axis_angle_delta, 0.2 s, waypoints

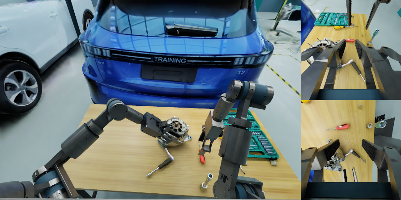R 399 -247 191, 1 3 -100, -97 24 0, 66. L 432 -142 205, -1 -77 -64, -100 0 1, 29. Base. Camera 50 -1 818, 73 0 -68, 0 -100 1

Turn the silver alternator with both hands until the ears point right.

right position: 0.0 0.0 0.0; rotation: -0.39 -0.52 0.76 0.1; gripper: 6.8
left position: 0.0 0.0 0.0; rotation: -0.71 -0.70 -0.07 0.1; gripper: 2.9
base: 1.0 0.0 0.0
